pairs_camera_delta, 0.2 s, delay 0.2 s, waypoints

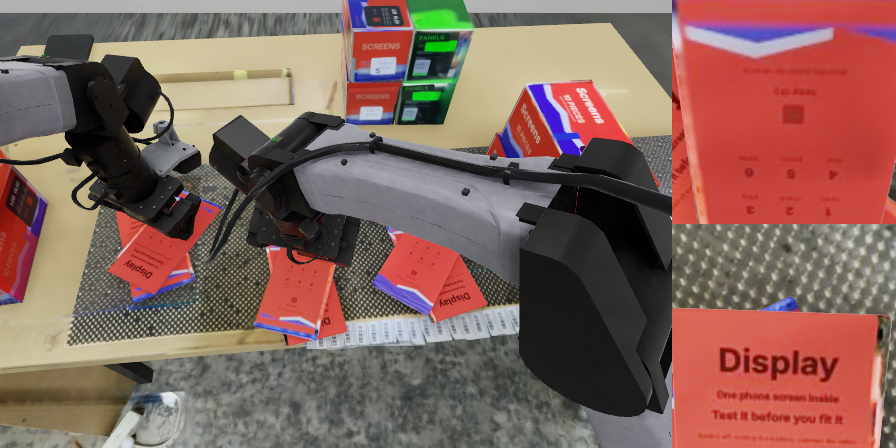R -42 27 584, 1 29 96, 97 21 -8, 94. L -261 -6 595, -1 50 87, 90 38 -21, 94. Camera 555, 2 -54 -84

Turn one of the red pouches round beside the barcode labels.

R: position x=+4 y=+14 z=+13 rotation rx=-1.5 ry=+1.7 rz=-0.8 | L: position x=-2 y=+22 z=+17 rotation rx=-3.2 ry=-0.2 rz=+0.2
